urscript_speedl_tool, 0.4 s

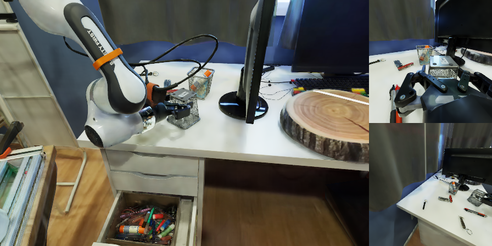R -12 405 719, 64 13 75, 76 0 -65, 88. Camera 489, -1 57 82, 100 1 0

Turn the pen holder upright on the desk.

speedl(in_tool([0.000, 0.000, 0.000, 0.00, 0.00, 0.02]), a=5)
rq_move(117)
